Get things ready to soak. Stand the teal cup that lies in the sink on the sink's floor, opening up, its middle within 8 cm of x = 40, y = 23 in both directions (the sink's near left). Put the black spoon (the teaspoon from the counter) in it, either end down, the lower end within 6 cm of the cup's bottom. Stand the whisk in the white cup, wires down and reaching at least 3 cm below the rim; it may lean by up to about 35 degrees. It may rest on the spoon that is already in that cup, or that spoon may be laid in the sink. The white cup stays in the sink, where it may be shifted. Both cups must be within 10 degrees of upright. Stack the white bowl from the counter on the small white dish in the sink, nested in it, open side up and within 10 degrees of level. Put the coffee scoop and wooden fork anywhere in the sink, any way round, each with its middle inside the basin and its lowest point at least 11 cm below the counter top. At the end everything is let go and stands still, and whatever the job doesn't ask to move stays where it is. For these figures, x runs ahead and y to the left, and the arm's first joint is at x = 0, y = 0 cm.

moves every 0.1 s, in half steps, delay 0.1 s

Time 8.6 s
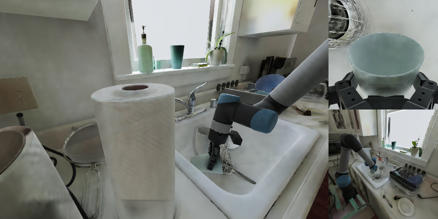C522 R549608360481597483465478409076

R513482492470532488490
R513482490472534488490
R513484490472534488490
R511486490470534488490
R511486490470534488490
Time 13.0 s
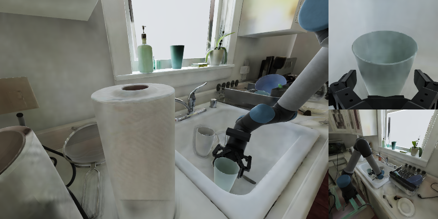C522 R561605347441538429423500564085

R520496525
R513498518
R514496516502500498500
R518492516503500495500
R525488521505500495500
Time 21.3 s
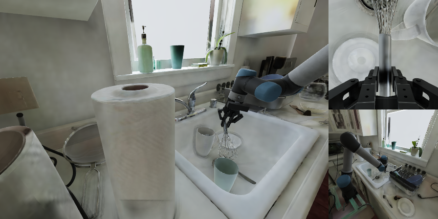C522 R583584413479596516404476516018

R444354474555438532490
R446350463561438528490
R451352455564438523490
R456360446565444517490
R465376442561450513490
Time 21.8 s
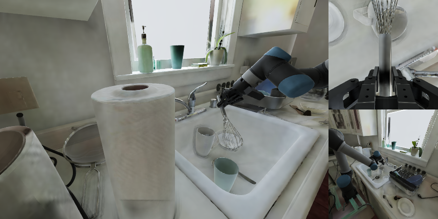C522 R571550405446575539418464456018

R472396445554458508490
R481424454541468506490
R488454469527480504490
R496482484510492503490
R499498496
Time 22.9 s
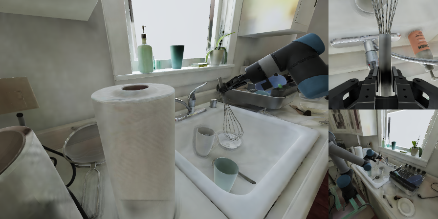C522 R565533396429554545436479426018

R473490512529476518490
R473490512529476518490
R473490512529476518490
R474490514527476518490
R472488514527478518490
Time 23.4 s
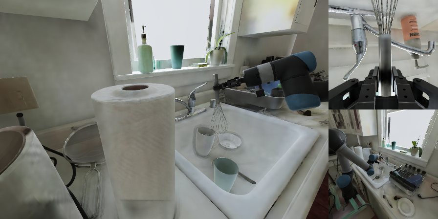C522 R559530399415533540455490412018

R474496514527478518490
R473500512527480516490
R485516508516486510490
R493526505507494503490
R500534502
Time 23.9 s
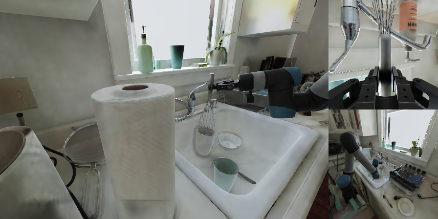C522 R554532401407518532467500406018

R500534500
R500534500
R500532500
R500526500
R500520498
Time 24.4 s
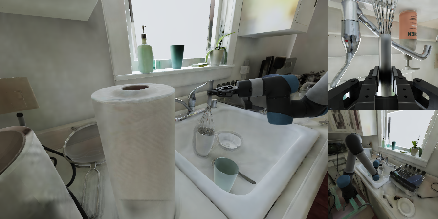C522 R554538401407518532467500406018

R500518500
R500518500
R500512500500500500514
R500506500500500500509
R500502500500500500509
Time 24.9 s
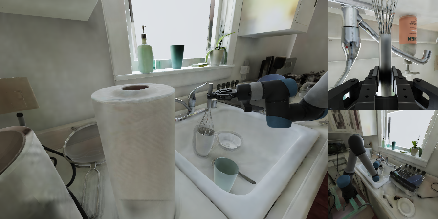C522 R554541401407518532467500406024

hold
hold
hold
hold
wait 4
R500500500500500500514
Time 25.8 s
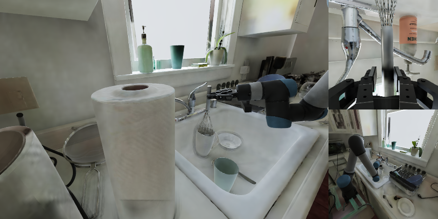C522 R554541401407518532467500406027

R500500500500500500514
R500500500500500500513
hold
hold
hold
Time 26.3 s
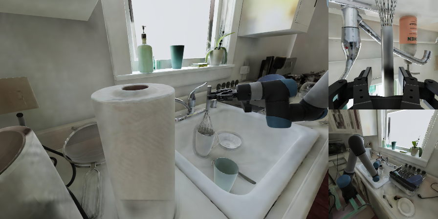C522 R554541401407518532467500406040

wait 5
R506490497
R513482494
R519474493
R519474493
R519472493
R515478494
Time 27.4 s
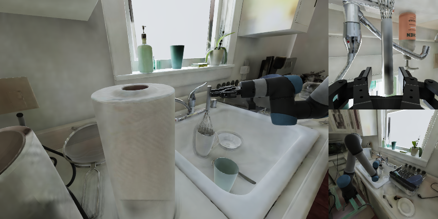C522 R558537400407518532467500406040

R515476494
R515476494
R519470493
R519472493
R519470493
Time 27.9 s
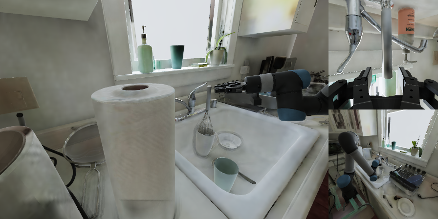C522 R562531399407518532467500406040

R513476494
R508486497
R502496500
hold
hold
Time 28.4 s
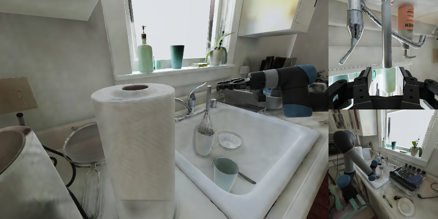C522 R563528398407518532467500406040

hold
R518496514502508498500
R572490548512526488500
R648484588522550473500
R728484607530570453500
R784490592530582439500
R815502556524586428500
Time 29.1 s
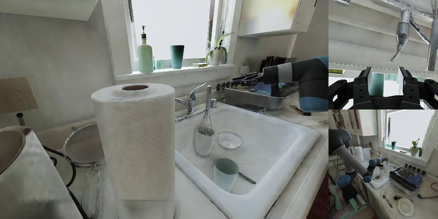C522 R599526415434530568437526427040

R707504521511554452500
R697510492503550453500
R692516470497548454500
R723522452494558444500
R641518457493538463500
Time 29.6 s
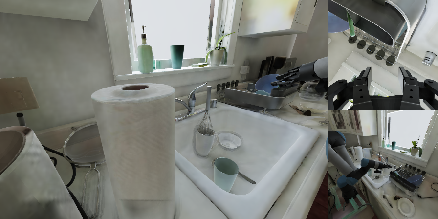C522 R651529414488545589429559461040

R561508477495516482500
R515502494
hold
hold
hold
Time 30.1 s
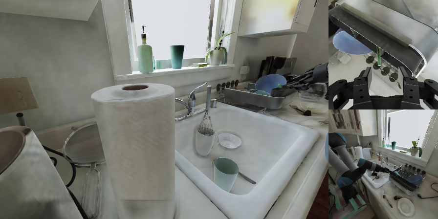C522 R659530411498547588431563464040

R515506504497502496500
R557526514490508485500
R611556524478514471500
R660584527464516459500
R685602520455516452500
R689610505448512451500
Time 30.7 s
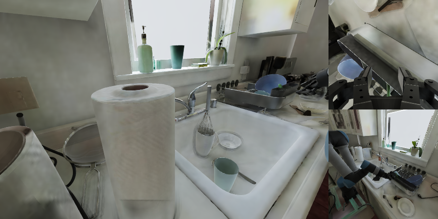C522 R684543415518562577443570457040

R673606491449508457500
R639590486455504466500
R591560487469504478500
R542528494484502490500
R512506498
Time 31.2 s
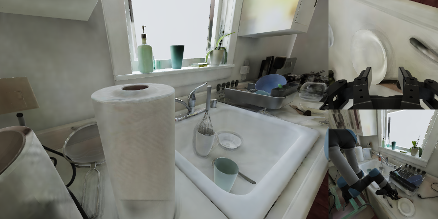C522 R711561413538575554457566438040

hold
hold
hold
R501510508500500500488
R502518516500500500488
R503526522500500500488
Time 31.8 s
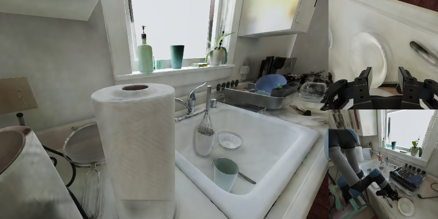C522 R712563414537575554457566438029

R505524521
R503518518
R507516517
R509518517
R513522518
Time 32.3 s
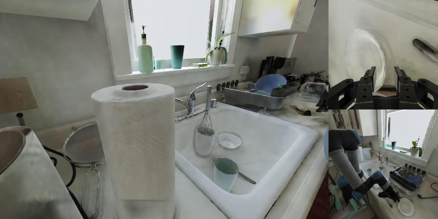C522 R713568418537576554457565438028

R511520519
R510516517
R505510509502500500472
R501502504502500500472
R498498502502500500474
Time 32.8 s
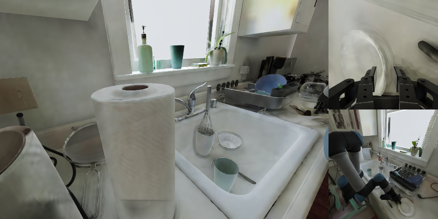C522 R715571420537575554457566438011

R500498502500500500489
R500500500500500500493
R500500500500500500493
R498502500500500500493
hold
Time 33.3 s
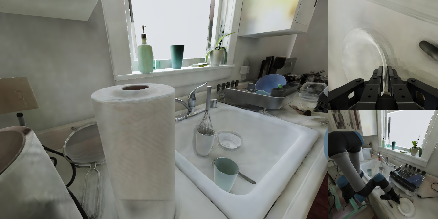C522 R715571420537575555458566438007

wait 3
R500494500
R500486500
R500476500
R500470500
R500472500
R500470500
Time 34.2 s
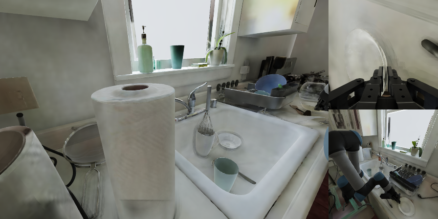C522 R714567420537576554457565438006

R502466502
R502460502
R502466502
R502478502
R502488502
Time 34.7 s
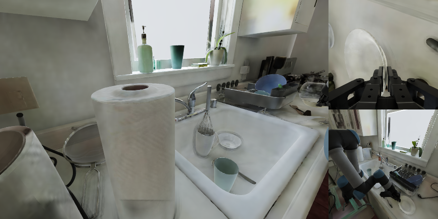C522 R714562420537576554457565438006

R502492502
R502492502
R502494502
R502494502
R500494502
R500496502
hold
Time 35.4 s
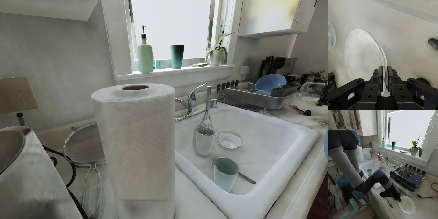C522 R715561420537575554457566438006

hold
hold
R491498491496504501494
R482498484490508503494
R475498477487510506494
R475500477487510506494
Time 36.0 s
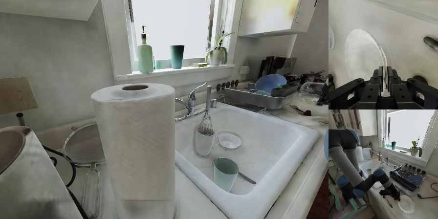C522 R712560418538578549454562437006

R479500481491508505494
R478498485494506503494
R476496485498504502494
R471494482498504500494
R471496480498506502494
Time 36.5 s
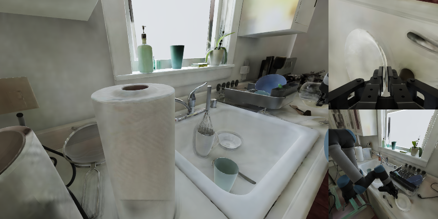C522 R707559414538581544450558436006

R471498480496506503494
R469498480496506503494
R469498480496506501494
R478500485
R478500485
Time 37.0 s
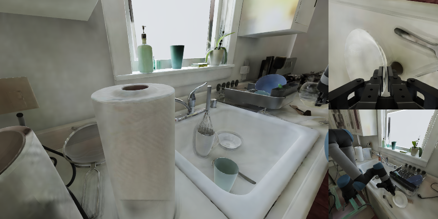C522 R701558411540582541446557438006

R475500483500502502494
R469498480500504502494
R471500480
R469498480498506500494
R469498480
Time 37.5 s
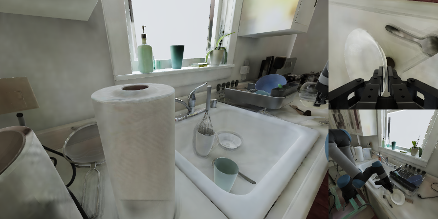C522 R696557407540582541445557439006

R469498480500506500494
R471500480
R478500485500504502494
R478500485
R475500483498504502494
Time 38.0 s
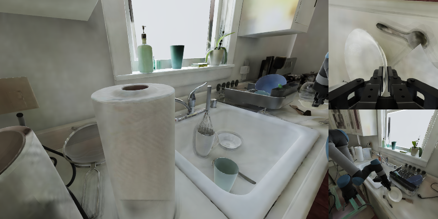C522 R690556404541582540442557442006

R471498480498504500494
R471496482498506500494
R471498480
R469498480500504500494
R469500480500504500494
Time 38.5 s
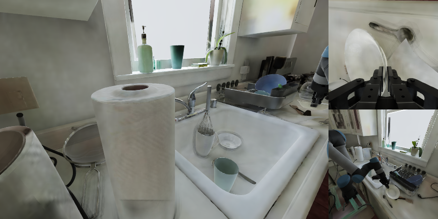C522 R684555400542582538440557443006

R469498480500506500494
R480500485
R480500485
R477500483498504502494
R469500480
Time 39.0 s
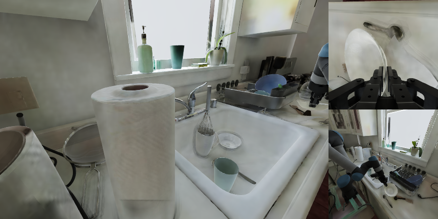C522 R679554397543582537439557445006

R471498480498506502494
R471498480
R471498480500504500494
R471498480500504500494
R471498480500506500494
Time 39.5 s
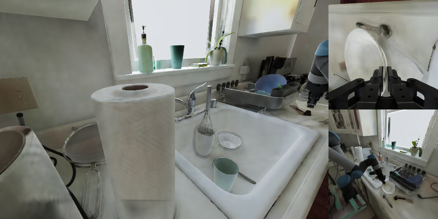C522 R672553394544582536436557447006

R480500485
R480500485
R478500485498502500494
R471498480498504500494
R469498480
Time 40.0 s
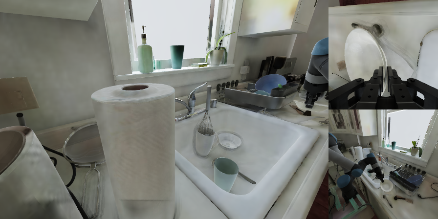C522 R667552390544583535435556449006

R471498480500506500494
R471498482
R471498482500506500494
R471496482
R480496489
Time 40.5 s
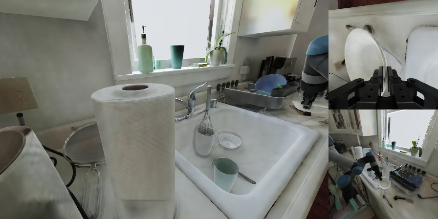C522 R660551386546583533433556452006

R480498491
R477502491
R470502486500502500494
R470502486
R470502486
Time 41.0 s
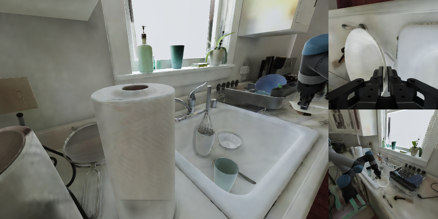C522 R655551384546583533433556452006

R468502488
R468502488498502500494
R474500490
R475504492
R473508494
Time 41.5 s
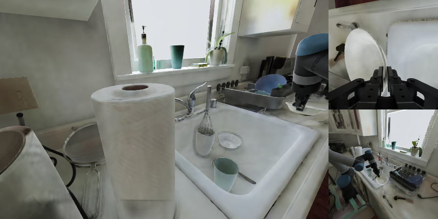C522 R648552382546583532432556453006

R469510494500498498494
R469510494
R469510494500496498494
R469510494
R469510494
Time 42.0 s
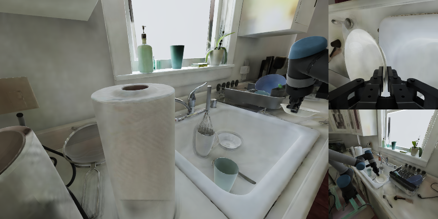C522 R641554381546582533433557451006

R473510496
R473512498500496500494
R474514500
R472516500500494498494
R470516500500494498494
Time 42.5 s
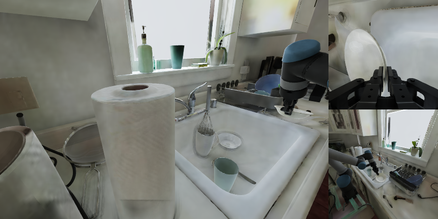C522 R635556380545582534434557450006

R470514502500494498494
R470516502500494500494
R470516502
R470516500502494500494
R480510501
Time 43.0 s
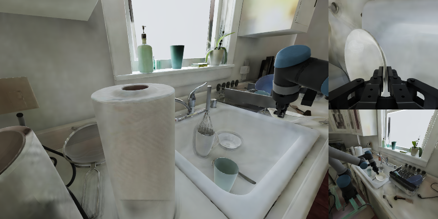C522 R628559381544582536437557447006

R480510501
R478512501500496498494
R470516500500494498494
R472516502500494498494
R470516502500494498494
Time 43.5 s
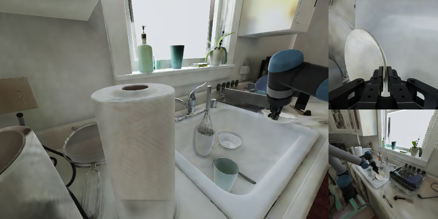C522 R623562381543582538439558445006

R470516504
R470516502500494500494
R470516504500496500494
R480510501
R480512503500496498494
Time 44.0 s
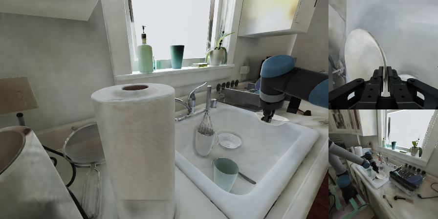C522 R616565382542582540442558443006

R480514503500494500494
R473522506500494498494
R473520506500494500494
R473520506500494498494
R473520506502494500494
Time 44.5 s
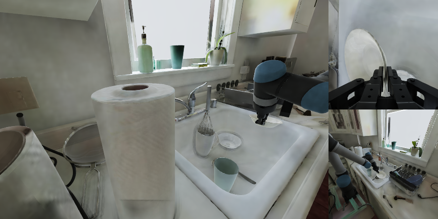C522 R611569383541581541444558440006

R473520506502494500494
R477518505
R479520507500496500494
R479522509500494498494
R477524511500494498494
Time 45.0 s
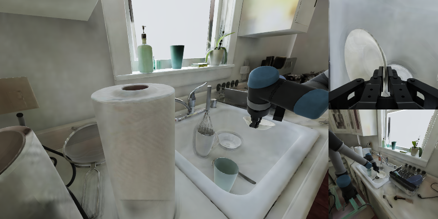C522 R606574384539581543447559439006

R479524511500494500494
R479526511500494500494
R479526511500494500494
R479526511
R483520509500496500494
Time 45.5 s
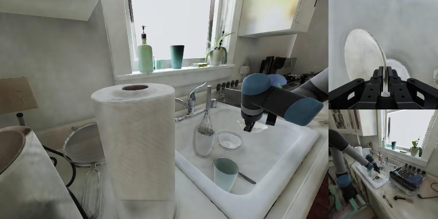C522 R601579387538581545450559436006

R485522510
R486524512500494500494
R484530514
R484528514500494500494
R486528514500494500494
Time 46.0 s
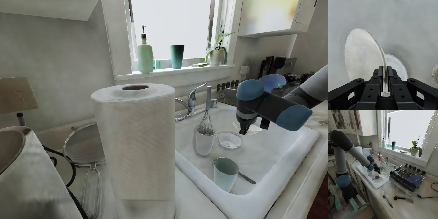C522 R598584390536581546452559435006

R486528514500494500494
R486530514500494500494
R486528514500494502494
R491518509
R491518509
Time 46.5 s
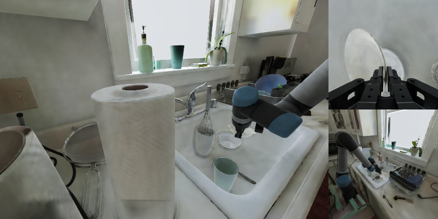C522 R595590393533581548454558433006

R492522511498498500494
R488530514498496500494
R488530514
R488530516500494500494
R488528516
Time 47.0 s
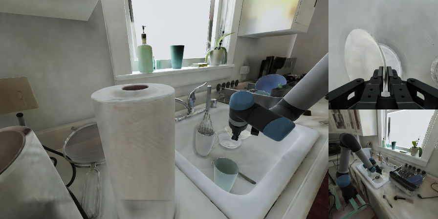C522 R593595396532582548456558431006

R488528516500494500494
R488528514
R491522509500496500494
R493522509
R495526509500496500494
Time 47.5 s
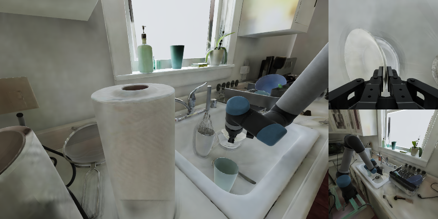C522 R591600399530582549458558430006

R495534509
R495534509
R495534509500498500494
R494534511
R495534509500496500494
